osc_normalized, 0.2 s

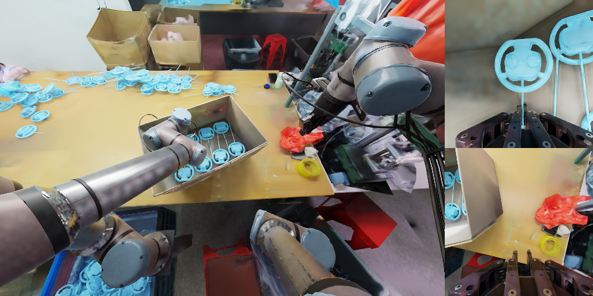R 380 -330 353, 0 0 -100, 24 -97 0, 20. L 435 263 79, -9 38 -92, 11 -92 -38, 4. Camera 75 18 755, 51 -5 -86, -5 -100 3

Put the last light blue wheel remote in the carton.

[0.000, 0.000, 0.000, 0.000, 0.000, 0.000, 0.56, 0.035, 0.008, -0.091, 0.000, 0.000, 0.000, 1.00]
